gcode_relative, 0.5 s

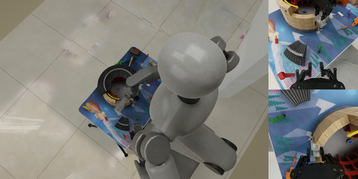R 254 9 89, 1 2 -100, 100 8 1, 26. L 111 147 96, 58 -44 -68, -58 -81 3, 21. Camera 14 285 1431, 19 -23 -95, -78 -63 0

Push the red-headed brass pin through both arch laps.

T1 G91 G1 X-56.9 Y-87.7 Z12.0 A25.6 B1.3 C-5.2 S26.5
T2 G91 G1 X110.5 Y37.4 Z25.4 A14.3 B20.8 C12.9 S22.1
